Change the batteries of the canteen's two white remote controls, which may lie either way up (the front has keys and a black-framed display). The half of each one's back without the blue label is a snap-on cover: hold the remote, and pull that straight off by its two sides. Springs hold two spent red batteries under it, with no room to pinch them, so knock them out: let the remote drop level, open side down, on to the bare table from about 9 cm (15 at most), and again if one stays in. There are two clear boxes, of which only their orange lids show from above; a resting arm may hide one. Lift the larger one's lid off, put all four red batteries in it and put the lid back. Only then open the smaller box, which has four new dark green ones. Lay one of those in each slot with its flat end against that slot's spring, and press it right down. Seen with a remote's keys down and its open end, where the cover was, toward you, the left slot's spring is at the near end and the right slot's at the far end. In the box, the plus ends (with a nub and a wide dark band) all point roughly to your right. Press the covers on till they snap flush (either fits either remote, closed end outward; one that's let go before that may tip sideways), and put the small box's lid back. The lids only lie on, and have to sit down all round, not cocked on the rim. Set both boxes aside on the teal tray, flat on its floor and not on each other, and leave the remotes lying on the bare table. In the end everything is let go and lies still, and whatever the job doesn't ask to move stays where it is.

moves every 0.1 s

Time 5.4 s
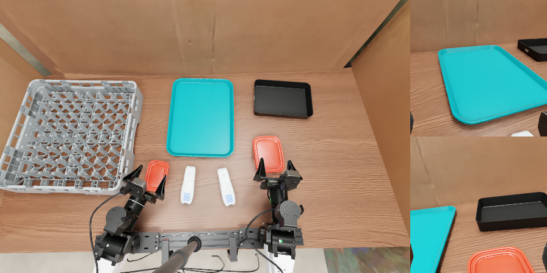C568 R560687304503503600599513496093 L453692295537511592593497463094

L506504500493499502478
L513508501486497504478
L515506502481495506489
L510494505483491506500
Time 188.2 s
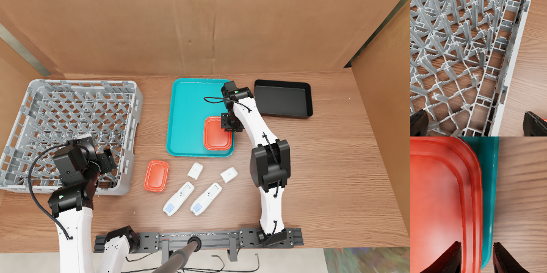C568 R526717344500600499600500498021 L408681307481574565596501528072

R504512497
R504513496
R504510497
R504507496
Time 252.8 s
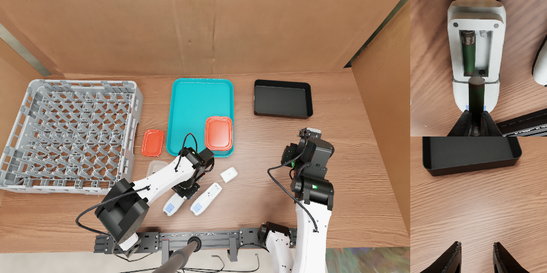C568 R575679314519570569597498475021 L474721278476593473577501436009

L502499498
L502499499
hold
hold
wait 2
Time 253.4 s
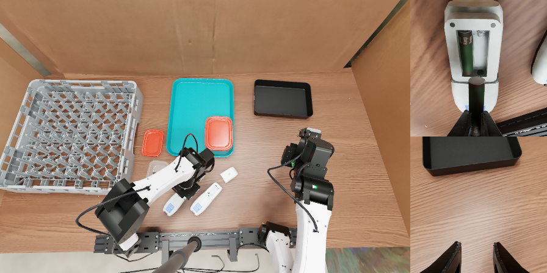C568 R575679314519570569597498475021 L474722278476593473576501435009

L502506500
L503511501500499500492
L502514500
L501514500
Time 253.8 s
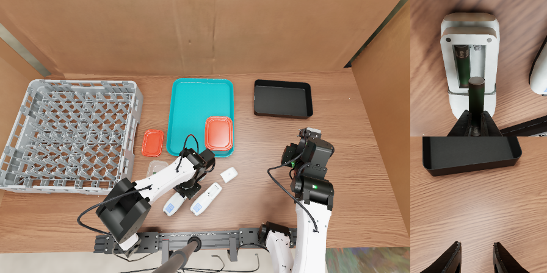C568 R575679314519570569597498475021 L475724279478594474576500435009

L500513500499499503492
L500512501
L500509500
L499509502
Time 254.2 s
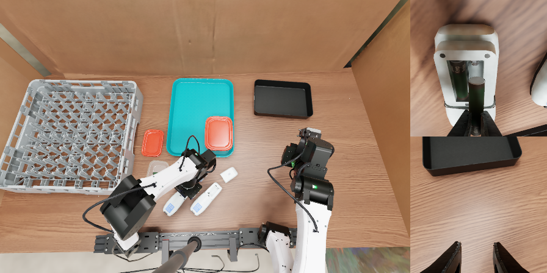C568 R575679314519570569597498475021 L476727279477594474576500435009

L500509503
L500509504
L500506504
L500504504
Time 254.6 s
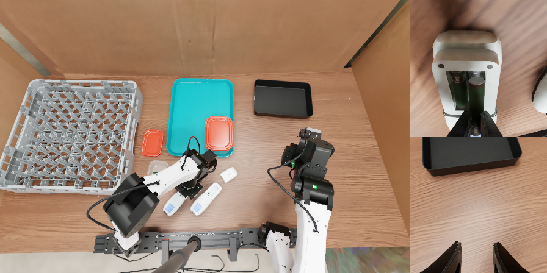C568 R575679314519570569597498475021 L476729279476593473576500435009

L500502504
L500502504
L500502504
L500502504
L500501504
L501500504
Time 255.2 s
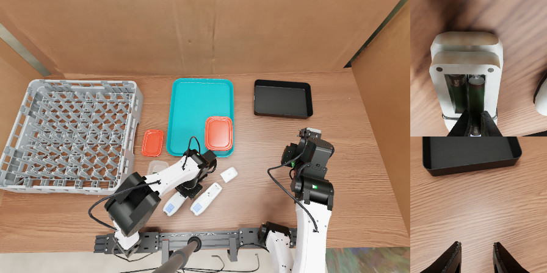C568 R575679314519570569597498475021 L476729279475593472576500435009

L502499504
L502499504
L501499503
L500500502
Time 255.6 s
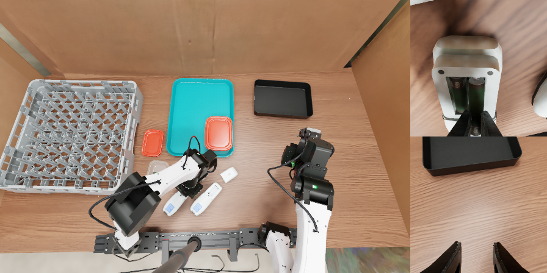C568 R575679314519570569597498475021 L476729279476593472576501435009

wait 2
L499500501500500500514
L499500501500500500514
L500500500500500500510
hold
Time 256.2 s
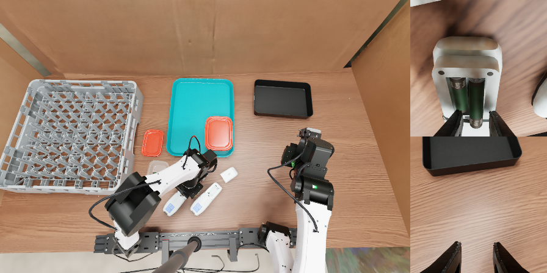C568 R575679314519570569597498475021 L476729280476593472576501436022

hold
hold
L504494505502500498500
L509487509504500496500
L508484508504500496500
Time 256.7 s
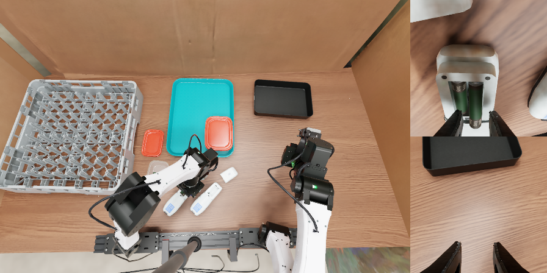C568 R575679314519570569597498475021 L478728281478594474576500436022

L504482504503500498500
L496481495507501494500
L492479490513501489500
L487482486514501488491
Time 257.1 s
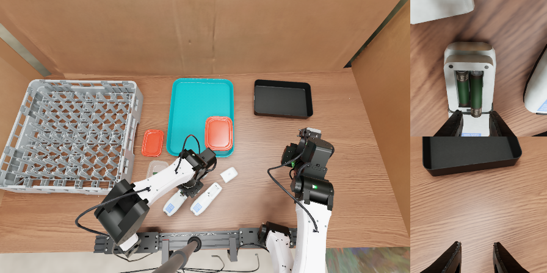C568 R575679314519570569597498475021 L478724282486598483577500436020

L486489484512500491491
L488497486507500495500
L490503487503501498500
L493505490
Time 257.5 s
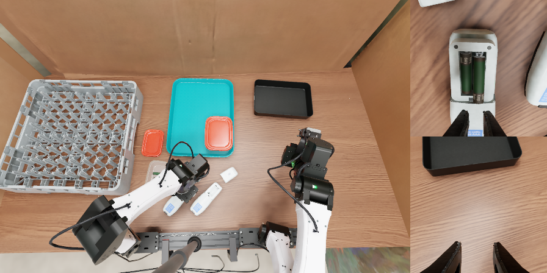C568 R575679314519570569597498475021 L476723280493599492577500436013

L494507491502501499500
L494507491
L494506491502501499500
L495503491
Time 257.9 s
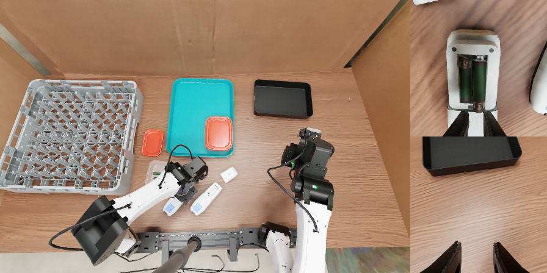C568 R575679314519570569597498475021 L475726279494600493577500436013

L495500492
L496498493
L496498493
L496498493
L496498493
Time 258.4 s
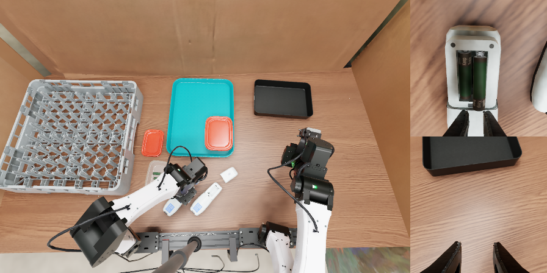C568 R575679314519570569597498475021 L475726279494600494577501436013

L498498495
L498499496
L499500498
L499500498
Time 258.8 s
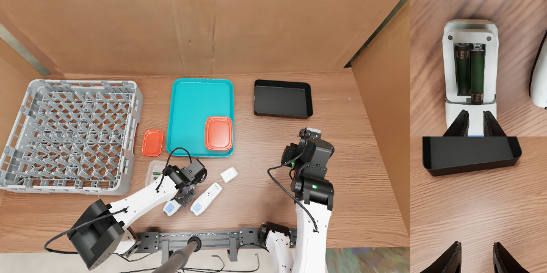C568 R575679314519570569597498475021 L475726278494600494576501435013

hold
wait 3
L500503499500500500494
L500505499500500500494
L500507500
